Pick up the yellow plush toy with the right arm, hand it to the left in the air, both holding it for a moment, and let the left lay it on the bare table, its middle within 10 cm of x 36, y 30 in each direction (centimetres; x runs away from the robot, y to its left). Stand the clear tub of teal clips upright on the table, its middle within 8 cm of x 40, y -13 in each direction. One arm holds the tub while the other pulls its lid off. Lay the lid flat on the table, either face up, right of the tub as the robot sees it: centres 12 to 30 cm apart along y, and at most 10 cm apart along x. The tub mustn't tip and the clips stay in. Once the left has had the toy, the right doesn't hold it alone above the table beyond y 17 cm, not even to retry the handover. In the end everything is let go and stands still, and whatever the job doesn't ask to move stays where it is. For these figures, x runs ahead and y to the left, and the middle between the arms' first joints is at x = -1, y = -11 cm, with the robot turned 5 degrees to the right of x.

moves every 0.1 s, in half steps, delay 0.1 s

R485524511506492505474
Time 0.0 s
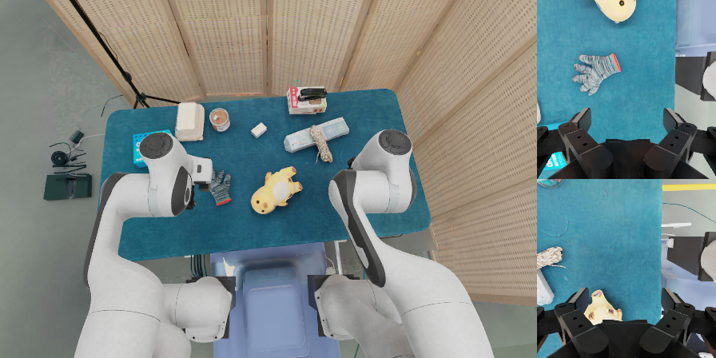C571 R569717319499600499502499400085e572631201 L444717318499600500502500400085e446631199

R470548521513486509474
R464568527515484513478
R478544518509490509488
R478536520509490509500
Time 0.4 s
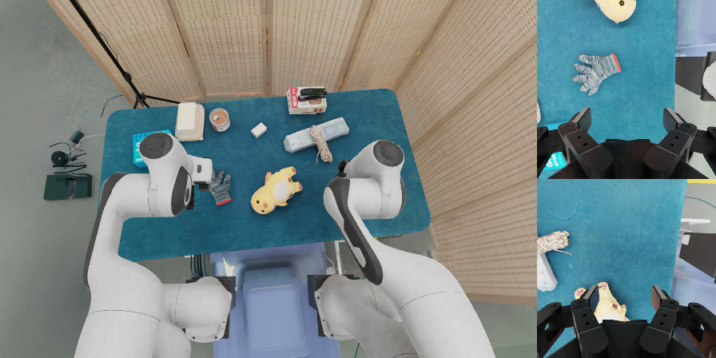C571 R564727323493600507511507401060e574630204 L444717318499600500502500400085e446631199

R470544523511486511500
R462566525513484513500
R476546518509490509500
R476536520509490511500
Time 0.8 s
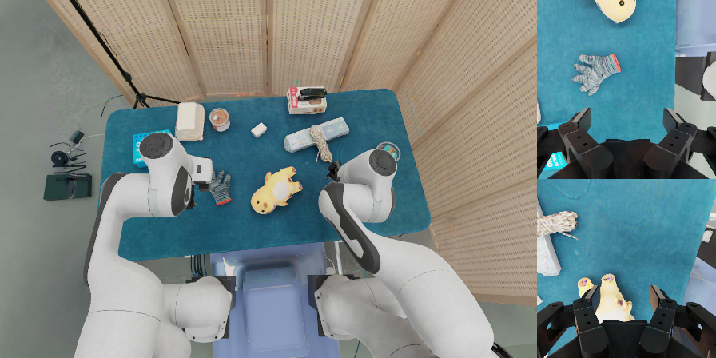C571 R558737327485598513520516403059e577628211 L444717318499600500502500400085e446631199

R470542523511484513500
R466562527511484515500
R476546520507490511500
R481528516507492509500
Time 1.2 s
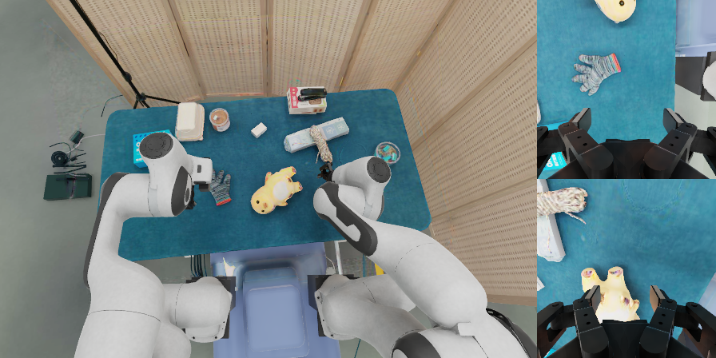C571 R552746331476595518528525407059e579625221 L444717318499600500502500400085e446631199

R483524515505492508500
R481532512505492508500
R487526513503494506500
R489516511503496506500
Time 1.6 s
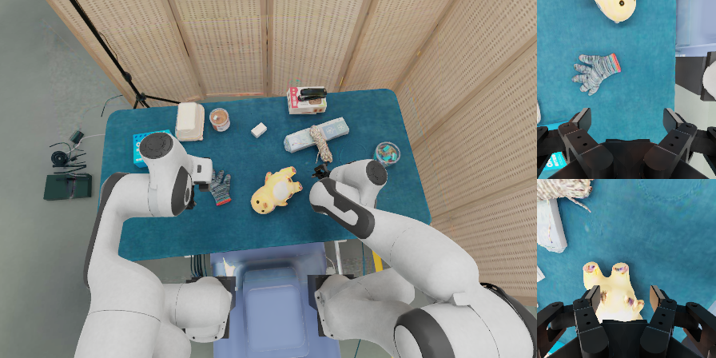C571 R549752334469593520531530410059e581624230 L444717318499600500502500400085e446631199

R493510507
R495512508502496502500
R494512505502496502500
R493514507504498504500
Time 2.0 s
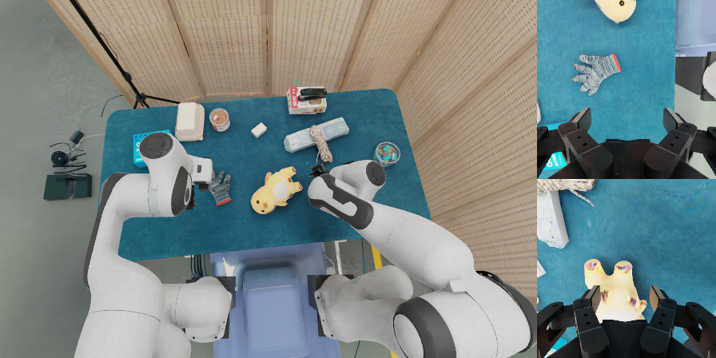C571 R547754335466592521533532411059e581624235 L444717318499600500502500400085e446631199

R493514507504498502500
R493510507502496502500
R497506506
hold
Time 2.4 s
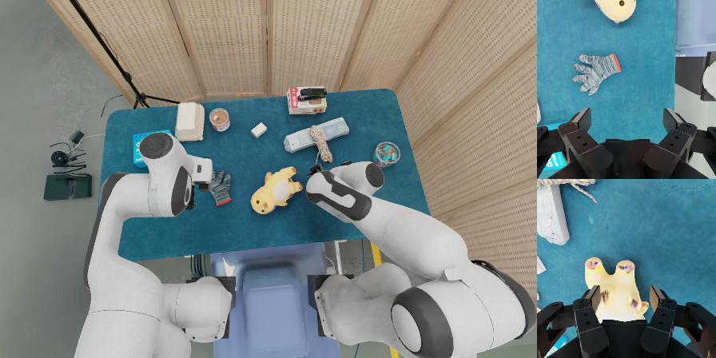C571 R546756336464591521534534412059e580624239 L444717318499600500502500400085e446631199

hold
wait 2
R489528507
R479556514
R483552517
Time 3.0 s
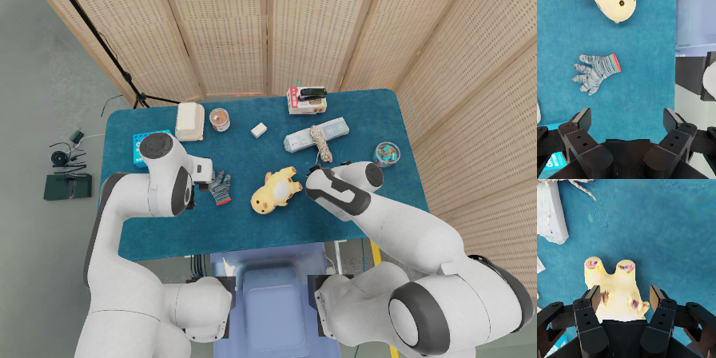C571 R544759336463591521534534412059e578624242 L444717318499600500502500400085e446631199

R482544519
R481544516
R487546511
R483544515
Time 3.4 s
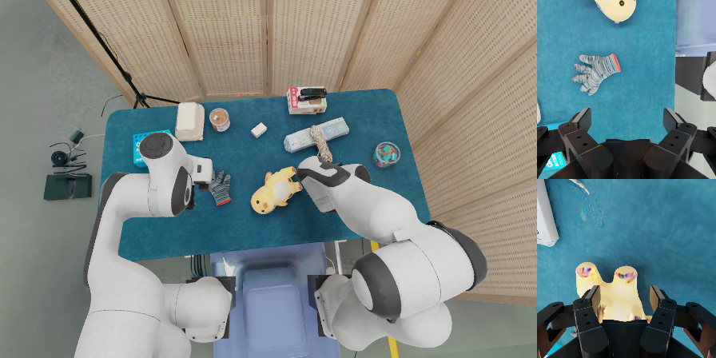C571 R541770339464591521535534412059e565626256 L444717318499600500502500400085e446631199

R481532514
R491526507
R491528507
R487520509
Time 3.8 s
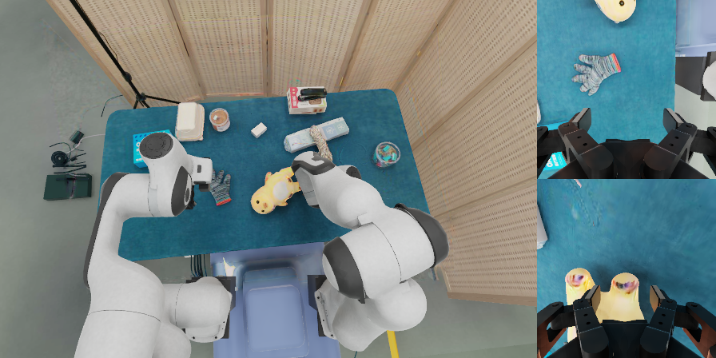C571 R538777341464591521535534412059e554630263 L444717318499600500502500400085e446631199

R489528507
R496520504
R496510504
R496508504
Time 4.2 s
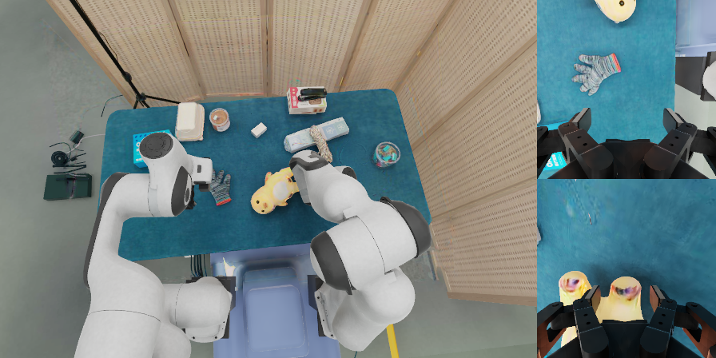C571 R536781342464591521535534412059e549633267 L444717318499600500502500400085e446631199

R494514503
R494518503
R494514505
R496514504
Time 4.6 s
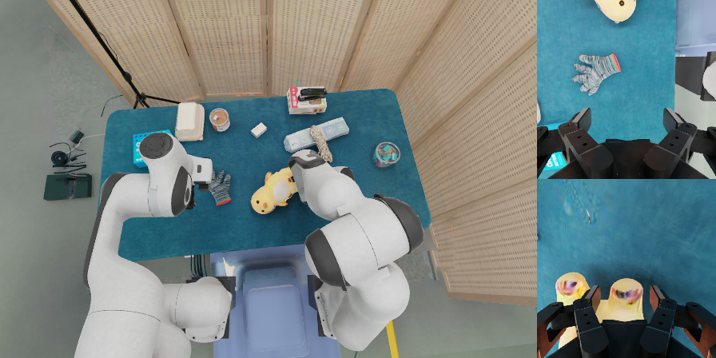C571 R535784343464591521535534413059e547634269 L444717318499600500502500400085e446631199

R498508504
R498504502
hold
hold
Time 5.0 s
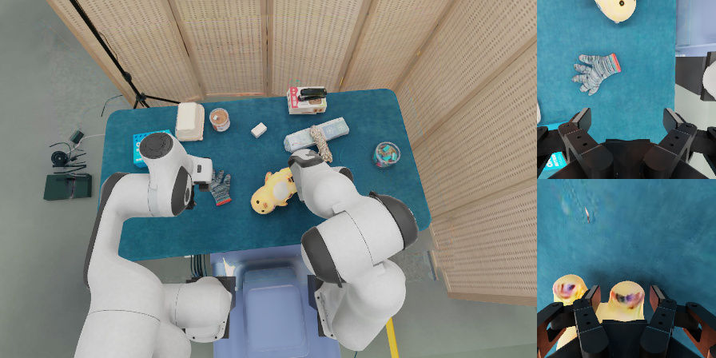C571 R534785343464591521535534413059e545635270 L444717318499600500502500400085e446631199

hold
hold
R500500500500502500460
R500500500500502500460
R500500500500500500460
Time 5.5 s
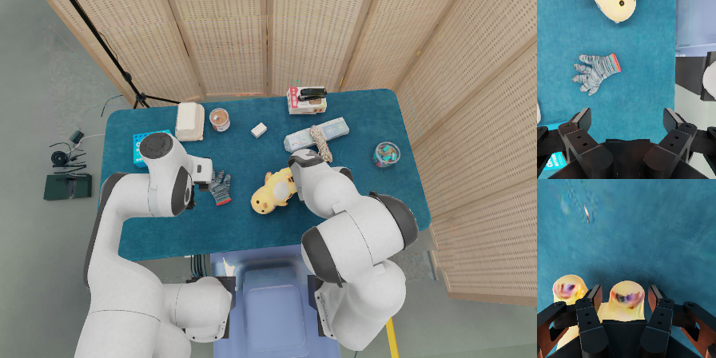C571 R534785343464591521534534412051e545635270 L444717318499600500502500400085e446631199

R500500500500500500460
R500500500500500500463
R502500498500500500465
R502500498500500500465
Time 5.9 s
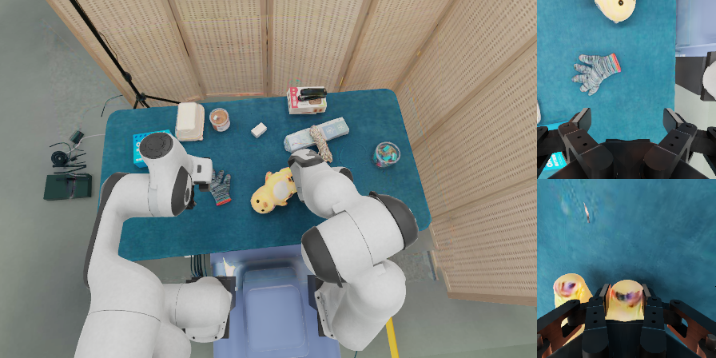C571 R534785343464591521534534412035e546635270 L444717318499600500502500400085e446631200

R502500498500500500465
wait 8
R492464501 L510508521485484489474
R486428503 L520518542470468477474
R482402504 L523522562462464473479
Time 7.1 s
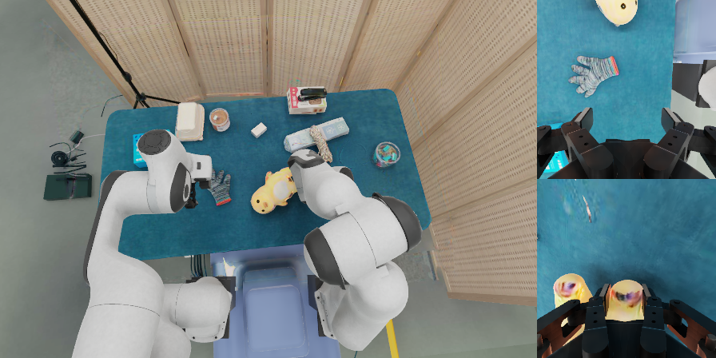C571 R534781343464591521534534412035e549634267 L446718319505600494510493401076e446630205

R486410501 L525518562464466473488
R490422499 L528510549466464473500
R484418503 L524510550466464473500
R469436505498484500490 L523518554466464473500
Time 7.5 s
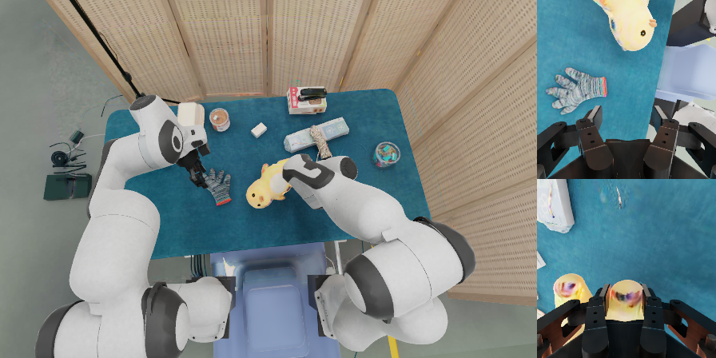C571 R530762344464591522534535413035e563626255 L451722331529592473532464412060e444624235

R459458507498468498490 L525518556466464471500
R451476514498462498490 L525514554466464473500
R444476517500460500490 L523514554466464473500
R445478513498460502490 L525514556466466473500
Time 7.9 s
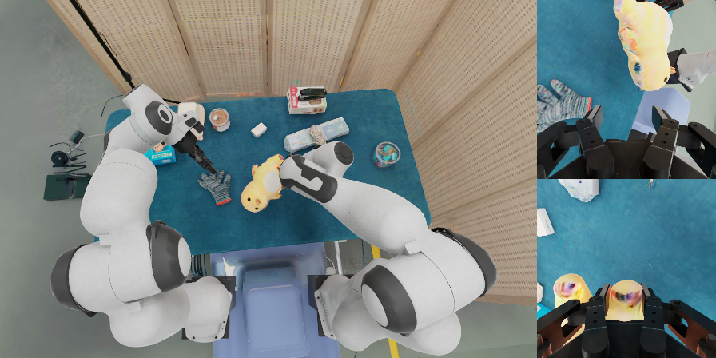C571 R521753345460591513554535423035e569625251 L456727342555575463543437436060e441628259

R448478516498460500490 L525516556466466471500
R446476515500460498490 L523516556466464473500
R444476515500460498490 L521516556466464473500
R453482512498464500490 L520512548470468475500
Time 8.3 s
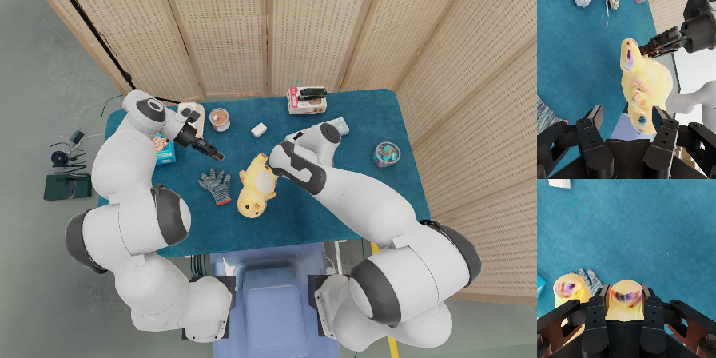C571 R509748348458591500575535444034e564626254 L462731353578552465542415467060e437636276

R461484513498470500490 L518510544474474480500
R473488510498480500490 L513506531483482486500
R481492506498486498490 L510502521489488491500
R494498503498492498490 L503500510494494495500
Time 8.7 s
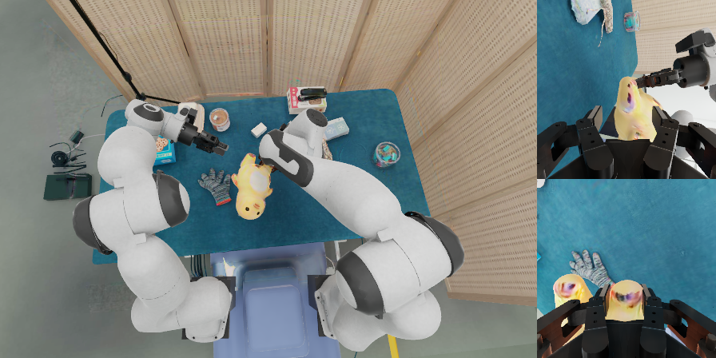C571 R501745349459591491585535459034e559627258 L465733361589536472534407488060e435642285

R500500504
hold
hold
hold
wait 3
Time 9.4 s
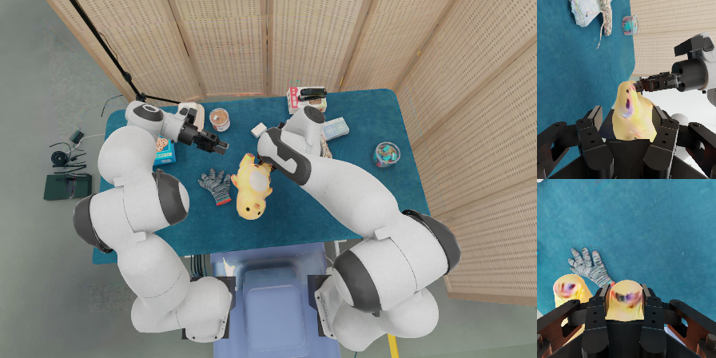C571 R501745350460591490586534461034e558628258 L465733361590534473533406490060e434643286

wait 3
L527510490
L554520483
L552522484
L543516488
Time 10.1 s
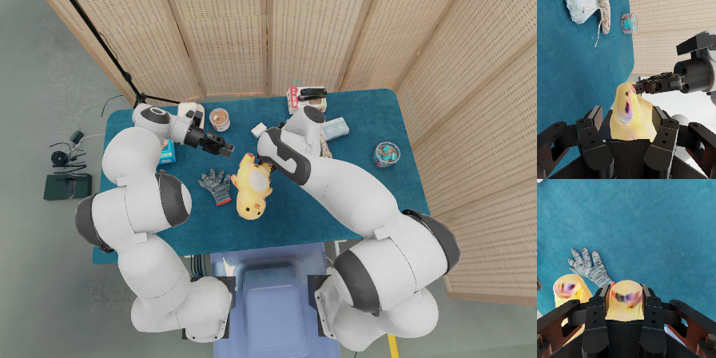C571 R501745350460591490586534461034e558628258 L472735359590533472532406491060e436642285

L531512489
L531512487
L531514491
L525508494
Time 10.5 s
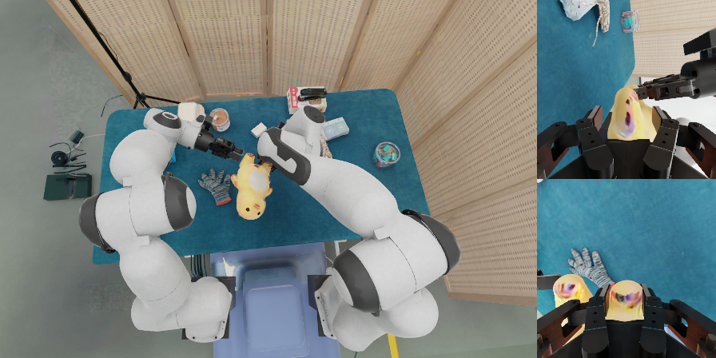C571 R501745350460591490586534461034e558628258 L479738357590534472532406491060e438641284

L523510492
L515506493
L510504495
L508504495
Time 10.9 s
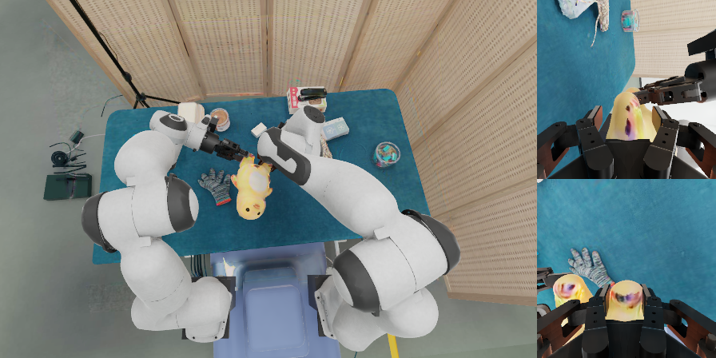C571 R501745350460591490586534461034e558628258 L483739356590534473532406491060e440641284

L515506493
L516508495
L514506495
L510506495
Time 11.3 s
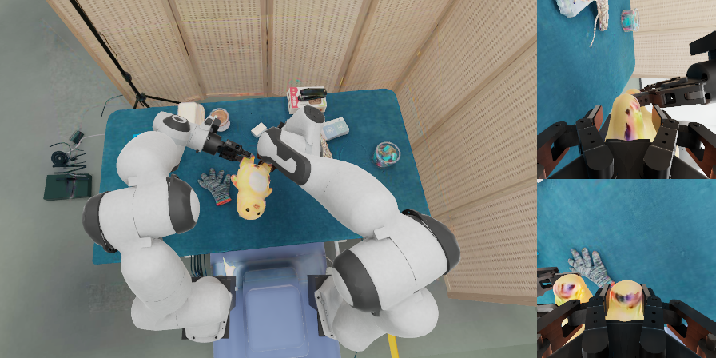C571 R501745350460591490586534461034e558628258 L485740355590534473532406491060e440640284

L506504497
hold
hold
hold
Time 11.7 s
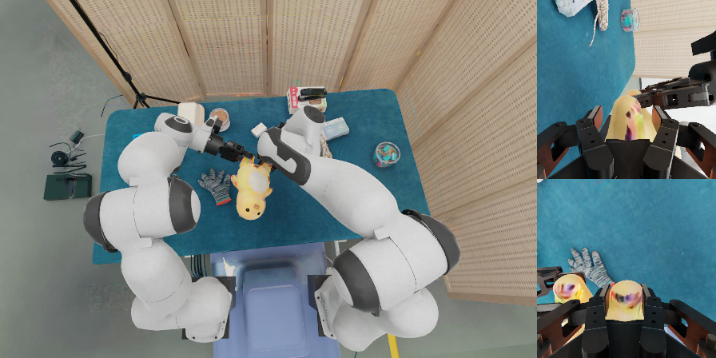C571 R501745350460591490586534461034e558628258 L487741355590534473532406491060e441640284

L500500498500498500460
L500500498500498500460
L500500498500498500460
L498500500502500500460
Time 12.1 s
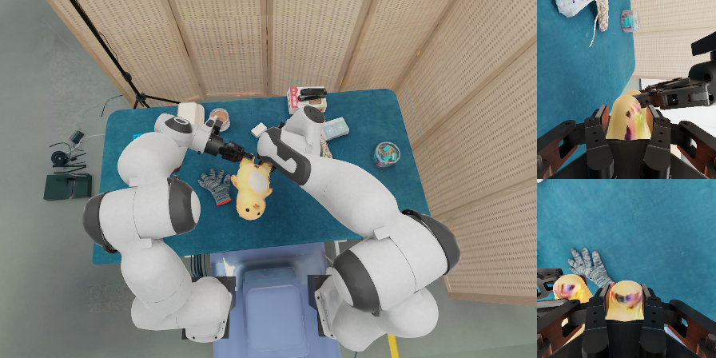C571 R501745350460591490586534461034e558628258 L487741355590533473532406491042e441640283

L500500500500500500463
L500500500500500500467
L500500500500500500467
L500500500500500500467
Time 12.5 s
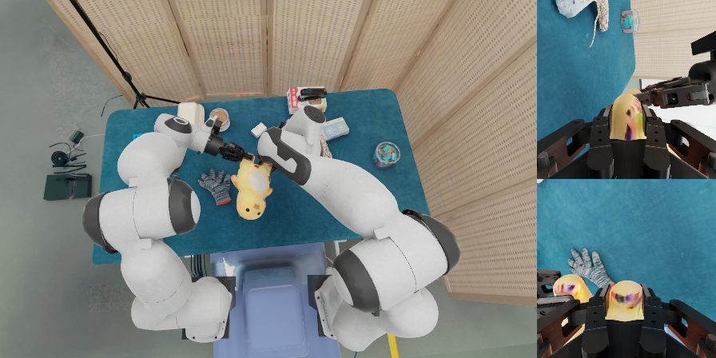C571 R501745350460591490586534461034e558628258 L486741355590534474532406491033e441640283

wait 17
R500500500502500500523
R500498500502500500523
R500498500500500502523
R504496500500502502516
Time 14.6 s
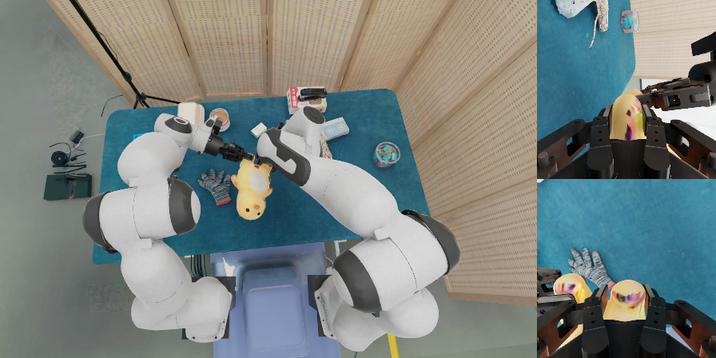C571 R501745349460591490586534462046e558628258 L487741355590534474532406490033e441640283

R520470506500502500507
R533444511
R531448509
R541460510498502498527
